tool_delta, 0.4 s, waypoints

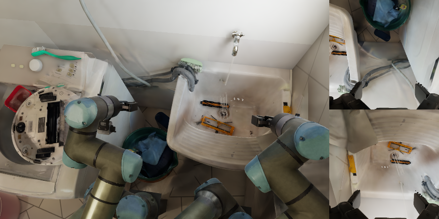R 278 781 253, 6 88 46, -99 -1 13, 88. L -251 799 343, 8 88 46, -99 1 16, 87. Camera 1929, -10 93 36, 99 11 0

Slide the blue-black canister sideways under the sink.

L533514657507521510500
